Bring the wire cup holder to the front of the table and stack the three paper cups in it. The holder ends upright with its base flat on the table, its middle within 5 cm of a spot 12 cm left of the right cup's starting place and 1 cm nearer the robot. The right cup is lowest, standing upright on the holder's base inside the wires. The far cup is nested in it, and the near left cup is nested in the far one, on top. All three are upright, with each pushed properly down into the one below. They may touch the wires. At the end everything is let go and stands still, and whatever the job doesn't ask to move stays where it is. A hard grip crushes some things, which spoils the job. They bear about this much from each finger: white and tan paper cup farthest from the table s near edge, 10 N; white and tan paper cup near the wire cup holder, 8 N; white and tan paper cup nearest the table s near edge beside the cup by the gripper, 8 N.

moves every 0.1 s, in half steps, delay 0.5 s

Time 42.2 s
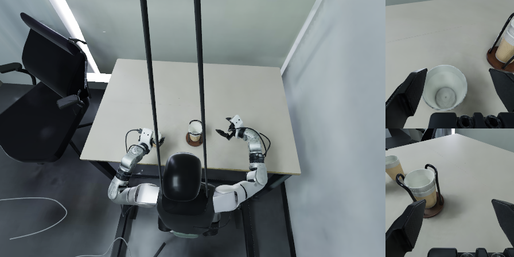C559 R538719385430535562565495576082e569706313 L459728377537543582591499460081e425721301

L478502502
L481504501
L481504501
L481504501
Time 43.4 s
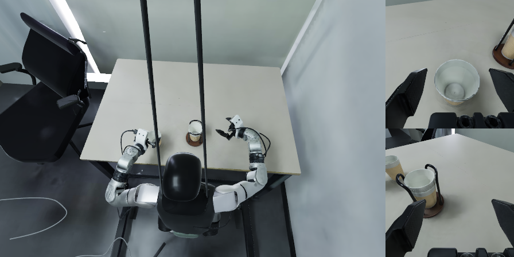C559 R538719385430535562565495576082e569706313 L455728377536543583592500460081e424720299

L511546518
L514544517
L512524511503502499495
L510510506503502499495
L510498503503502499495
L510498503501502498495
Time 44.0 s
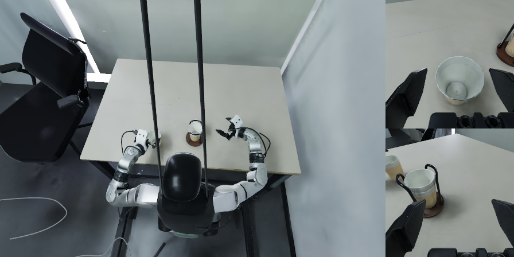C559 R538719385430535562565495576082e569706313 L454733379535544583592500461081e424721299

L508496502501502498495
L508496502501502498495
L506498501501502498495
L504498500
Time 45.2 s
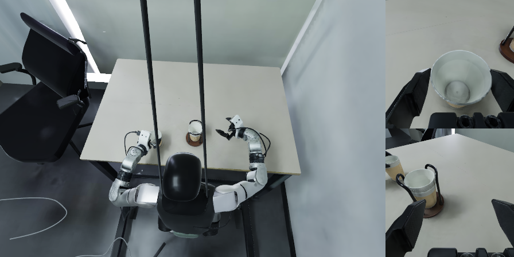C559 R538719385430535562565495576082e569706313 L456736380535543583592501461071e426722301

L586432498492492502500
L590440500489494503500
L589464502488496505500
L581482502490494506500e547460551
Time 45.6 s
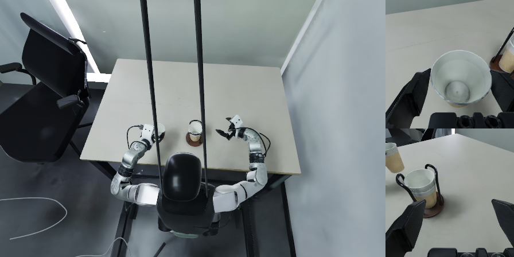C559 R538719385430535562565495576082e569706313 L465719383533539586593501464071e430720312

L579490506491492504500e545468539
L551496503494494503500
L556504506495496502500
L557508509497494501500
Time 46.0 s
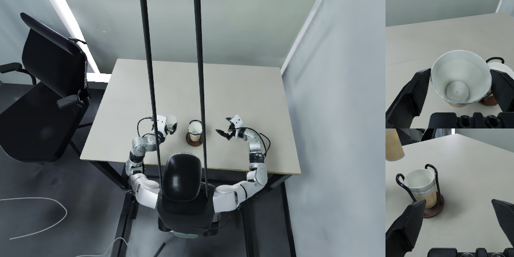C559 R538719385430535562565495576082e569706313 L481704384529539587595500468071e441716329

L565500511500494500500
L548502513501490503500
L527500508501492503500
L524502507501494503500
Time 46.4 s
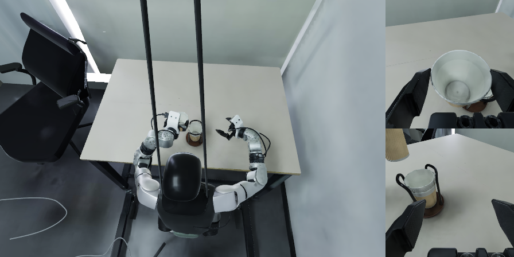C559 R538719385430535562565495576082e569706313 L491703385525543587596500472071e449711335

L524500507
L528498507
L524498507
L520498505501498503500
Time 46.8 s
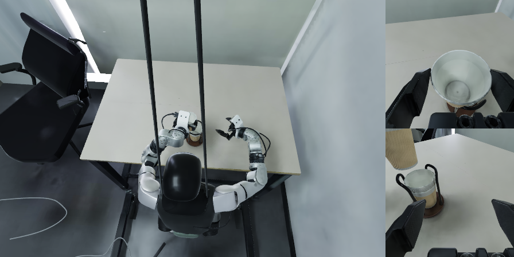C559 R538719385430535562565495576082e569706313 L502703386524543587597499474071e457711338

L521498503
L520498502502498501500
L519498504
L515496502
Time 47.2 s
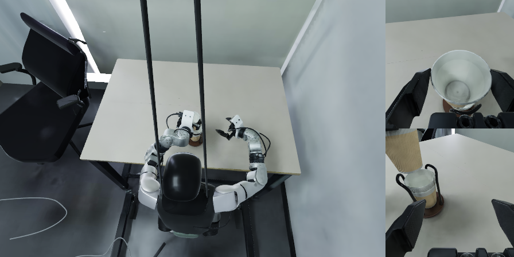C559 R538719385430535562565495576082e569706313 L505703387522543587597500476071e460710338

L511496501
L507496499
L504494500
L505494498
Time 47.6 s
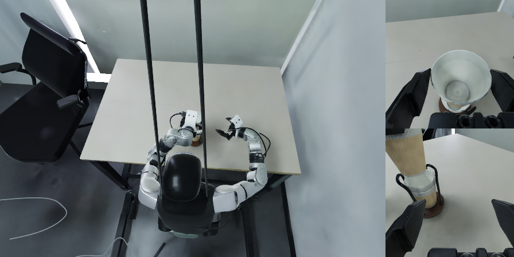C559 R538719385430535562565495576082e569706313 L508704388521544587597500477071e463710338

L505494498
L503496499
hold
hold
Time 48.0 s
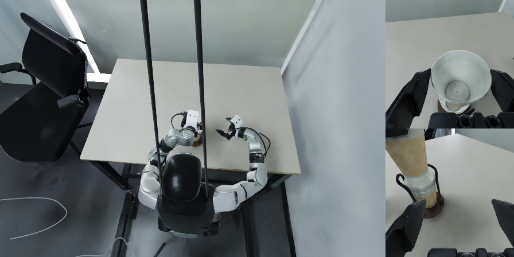C559 R538719385430535562565495576082e569706313 L509704388520544588597500478071e463710338

hold
hold
L499520502501494503500
L497542501501490503500
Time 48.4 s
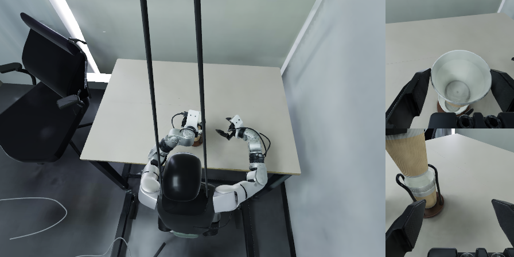C559 R538719385430535562565495576082e569706313 L509703388521543588597500477071e464710338

L495568502499484502500
L493576501499482502500
L496556500502486501500
L498546499502488501500
L499544497503490499500
L501546498500492500500
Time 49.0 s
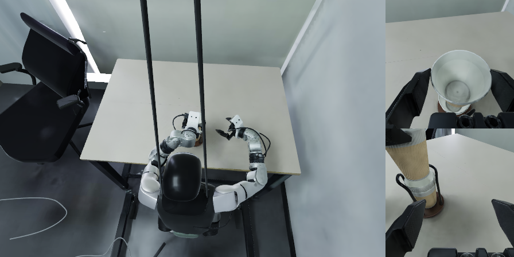C559 R538719385430535562565495576082e569706313 L509709388515543589598502482071e464713337

L498540499
L501534498e504524481
L499530497e504524481
L498524499
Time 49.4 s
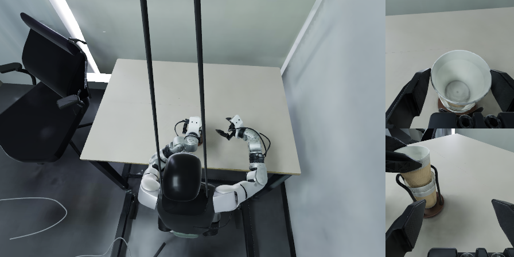C559 R538719385430535562565495576082e569706313 L508718388508543590599503490071e464718334

L495520502
L497524498
L499524497
L499522497
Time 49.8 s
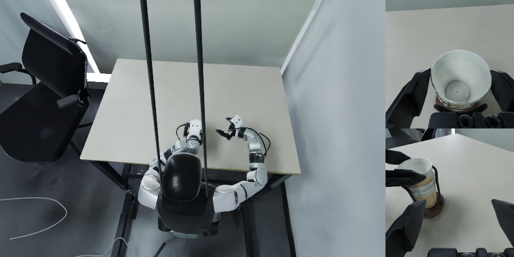C559 R538719385430535562565495576082e569706313 L509724388506542590600503491071e465722332

L499516497
L498516495
L498516495
L498516495
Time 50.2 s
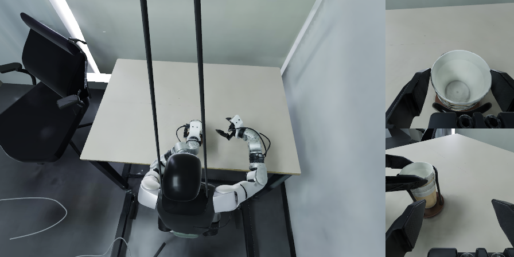C559 R538719385430535562565495576082e569706313 L508726388506542591600503492071e465723330

L498516495
L500514496
L500514496
L500512496
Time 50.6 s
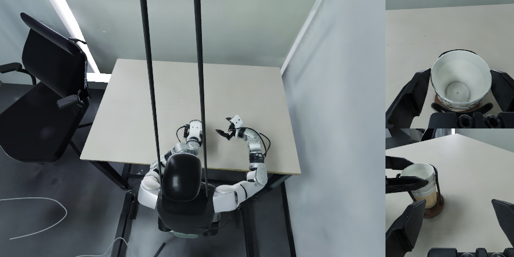C559 R538719385430535562565495576082e569706313 L508726389505541591600503493071e465724330

L499512497
L499510497
L499508497
hold
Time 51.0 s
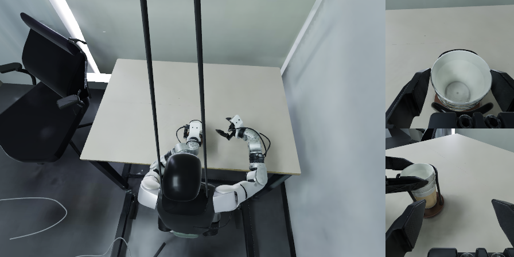C559 R538719385430535562565495576082e569706313 L508726389506541591600502493071e465724330

hold
hold
L500500500500500500514
L500500500500500500511
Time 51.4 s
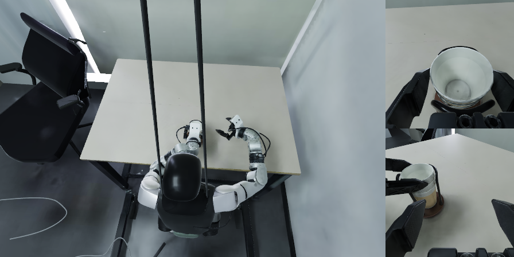C559 R538719385430535562565495576082e569706313 L508727388506542591600503492071e464724329

L500498500500500500507
L500482504505498496500
L499482506505498496500
L502484505505498496500
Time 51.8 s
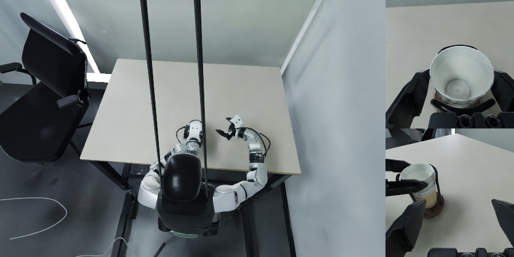C559 R538719385430535562565495576082e569706313 L508728388506542590600503492074e464725329

L503472504507504495500
L501460503509510496500
L498444499512520495500
L496438495512526495500
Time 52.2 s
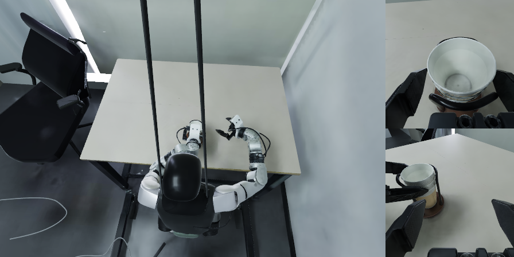C559 R538719385430535562565495576082e569706313 L508730387506545589600504491081e464725329

L478436490509532496500
L466440483504536497500
L457444478501540498500
L461444476499542497500
